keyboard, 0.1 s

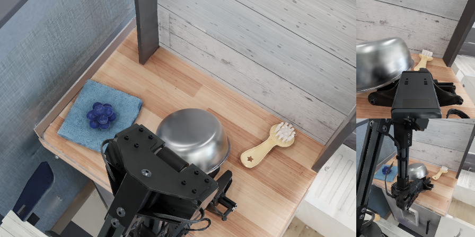R 61 743 226, 64 17 75, 77 -23 -60, 17. Camera 779, 0 92 39, 100 0 0

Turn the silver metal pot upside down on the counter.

> a2 f1 s2 k1 e1 j2 z5
